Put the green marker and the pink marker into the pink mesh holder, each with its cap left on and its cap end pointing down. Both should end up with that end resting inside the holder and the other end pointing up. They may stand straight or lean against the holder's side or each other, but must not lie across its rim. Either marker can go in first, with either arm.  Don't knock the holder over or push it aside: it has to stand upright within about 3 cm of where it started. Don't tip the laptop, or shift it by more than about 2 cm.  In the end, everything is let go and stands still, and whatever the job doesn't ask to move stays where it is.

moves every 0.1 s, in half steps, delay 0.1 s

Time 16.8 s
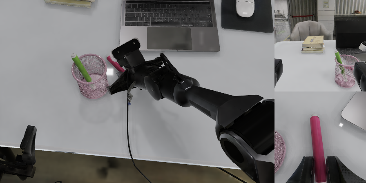C564 R489682355459575553582504558013 L436635299516498599599505484089

R555438456506506504500
R575424447508508505500
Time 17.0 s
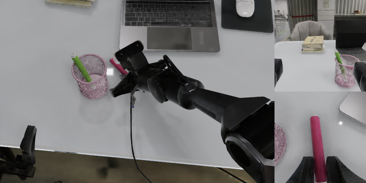C564 R492680351460575552582504557013 L436635299516498599599505484089

R586422442508510505500
R598444435506512506500
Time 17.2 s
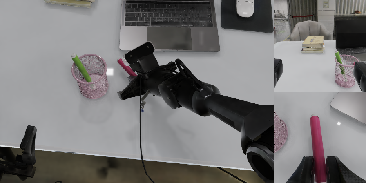C564 R499673347461574554583503555013 L436635299516498599599505484089

R604464433504514504500
R594494441502512500500
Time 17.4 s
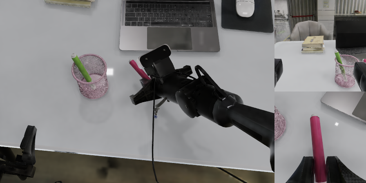C564 R507668341462573557585504552013 L436635299516498599599505484089

R583516450498512498500
R558524466498508498500
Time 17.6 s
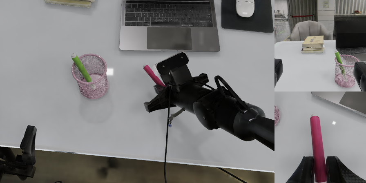C564 R515667336464573558587504549013 L436635299516498599599505484089

R539522477498506498500
R519514489
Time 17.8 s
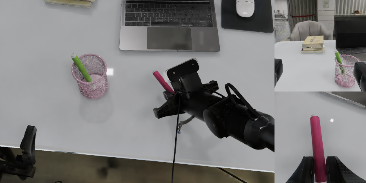C564 R520669333466574558588504547013 L436635299516498599599505484089

R508510495
R504510498
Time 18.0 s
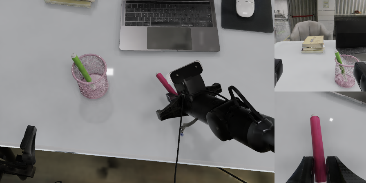C564 R522669332467574558589504546013 L436635299516498599599505484089

R502510500
R502510498
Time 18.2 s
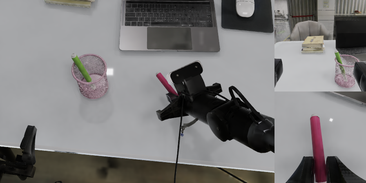C564 R522669332467574558589503546013 L436635299516498599599505484089

R502510498
R502510498
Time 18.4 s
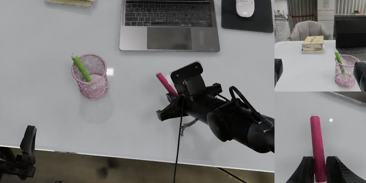C564 R522669332467574559589503546013 L436635299516498599599505484089

R502508500
R502506500
